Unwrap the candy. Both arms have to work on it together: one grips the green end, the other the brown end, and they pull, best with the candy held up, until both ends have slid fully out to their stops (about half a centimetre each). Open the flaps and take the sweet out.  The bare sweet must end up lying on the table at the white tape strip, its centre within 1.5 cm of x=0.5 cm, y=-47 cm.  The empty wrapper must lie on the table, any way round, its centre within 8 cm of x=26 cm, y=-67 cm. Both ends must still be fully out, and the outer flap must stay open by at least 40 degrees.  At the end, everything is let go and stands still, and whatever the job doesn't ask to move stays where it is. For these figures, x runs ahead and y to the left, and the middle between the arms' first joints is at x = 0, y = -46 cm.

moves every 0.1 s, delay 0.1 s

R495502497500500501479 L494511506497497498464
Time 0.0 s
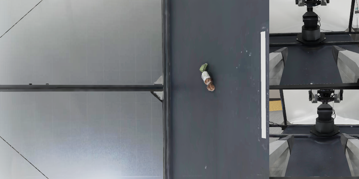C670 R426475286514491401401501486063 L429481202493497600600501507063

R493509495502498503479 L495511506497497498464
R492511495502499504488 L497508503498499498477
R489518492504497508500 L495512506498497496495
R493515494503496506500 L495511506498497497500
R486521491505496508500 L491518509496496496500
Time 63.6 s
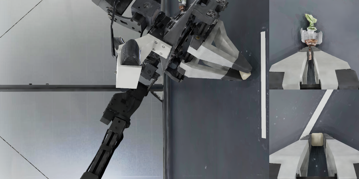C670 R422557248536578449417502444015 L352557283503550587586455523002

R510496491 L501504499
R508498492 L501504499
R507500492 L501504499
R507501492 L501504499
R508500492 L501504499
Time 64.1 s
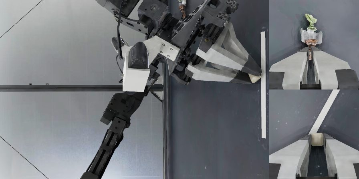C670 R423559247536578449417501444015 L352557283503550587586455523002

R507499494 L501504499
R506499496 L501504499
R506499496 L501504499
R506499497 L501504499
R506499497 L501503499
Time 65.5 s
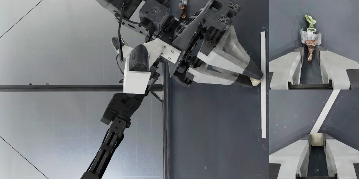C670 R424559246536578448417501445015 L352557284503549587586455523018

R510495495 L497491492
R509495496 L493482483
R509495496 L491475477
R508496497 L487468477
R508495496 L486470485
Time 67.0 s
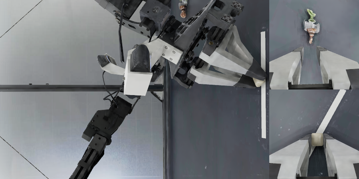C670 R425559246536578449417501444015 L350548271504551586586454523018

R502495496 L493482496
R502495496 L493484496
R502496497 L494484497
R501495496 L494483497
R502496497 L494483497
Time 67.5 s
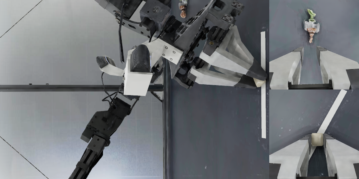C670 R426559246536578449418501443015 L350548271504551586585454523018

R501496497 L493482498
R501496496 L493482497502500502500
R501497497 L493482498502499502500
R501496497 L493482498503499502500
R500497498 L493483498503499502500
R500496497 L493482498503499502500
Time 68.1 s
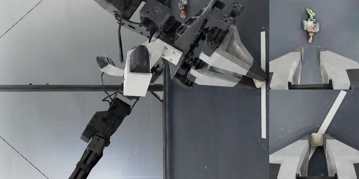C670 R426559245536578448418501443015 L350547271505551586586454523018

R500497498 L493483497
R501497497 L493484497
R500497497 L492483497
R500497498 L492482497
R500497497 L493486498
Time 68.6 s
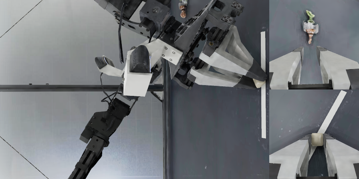C670 R426559245536578448418501443015 L349546270504550586586454523018

R500497497 L495489498
R500497498 L496490499
R501496497 L496489499
R501497498 L496489499
R500496497 L496489499
R500496497 L496489499
R501497498 L496489499
R501497497 L496491499
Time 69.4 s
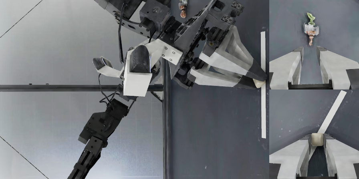C670 R426559245536578448418501443015 L348544270504550587586455523018

R500496497 L498495499
R500498498 L499498499
R501498499
R500497498
R500497498
R500499499499500500517
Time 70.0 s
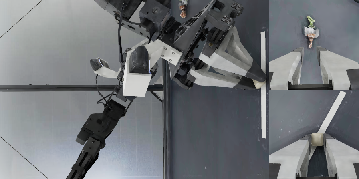C670 R426558245536578448417501444015 L348543270503549587586455523018

R500500498499500500517
R500500498499500500511
R500500499
R499495503
R497490505
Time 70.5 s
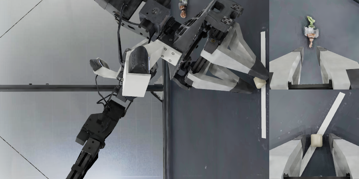C670 R426558245536577448417501444031 L348543270503549587586455523018

R492477512
R486466520
R481460525
R478460527
R485474519
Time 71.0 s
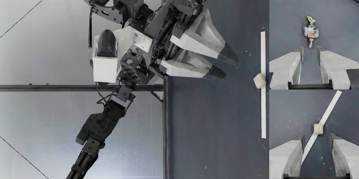C670 R422545252537577448418501443031 L348543270503549587586455523018

R492489511
R497498506
R498499504
R499499503
R498499502
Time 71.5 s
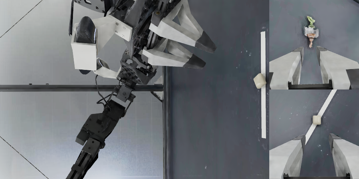C670 R420542254537577448418500443031 L348543270503549587586455523018

R498499502
R498499502
R499498502
R499498502
R499499502
R499500503
R499499502
R498499502
R498499501
R498499501
R498499501
R498499501
R498499501
R499499501
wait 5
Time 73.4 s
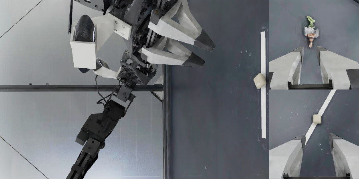C670 R419542254537577448418501443031 L348543270503549587586455523018

hold
hold
hold
hold
hold
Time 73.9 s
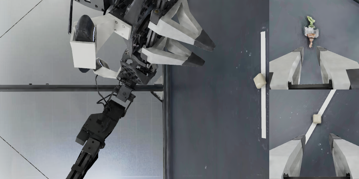C670 R419542254537577448418501443031 L348543270503549587586455523018

hold
hold
hold
hold
hold
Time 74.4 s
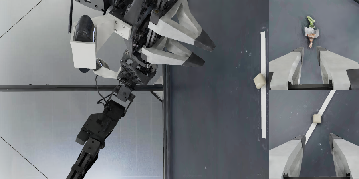C670 R419542254537577448418501443031 L348543270503549587586455523018

done
